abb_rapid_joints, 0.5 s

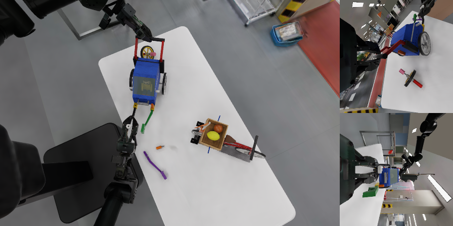R joints -17 -28 73 -68 -27 -48 2, 352 72 97, 53 84 7, 85 -53 0, 10. L joints -53 55 -36 -63 -129 -51 52, 586 357 215, 46 -67 -59, 48 74 -47, 16. Camera 449 -166 899, 10 22 -97, 91 -42 0
T_ROB_R: MoveAbsJ [-16.9,-27.6,73.3,-67.5,-26.7,-47.8,2.2], vmax, fine, tool0;
T_ROB_R: g_MoveTo 10.0;
T_ROB_L: MoveAbsJ [-52.5,54.6,-36.3,-63.2,-128.7,-50.8,52.3], vmax, fine, tool0;
T_ROB_L: g_MoveTo 15.9;

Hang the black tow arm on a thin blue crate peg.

T_ROB_R: MoveAbsJ [-16.0,-29.7,73.3,-69.3,-26.5,-48.4,1.8], vmax, fine, tool0;
T_ROB_R: g_MoveTo 4.3;
T_ROB_L: g_MoveTo 0.0;
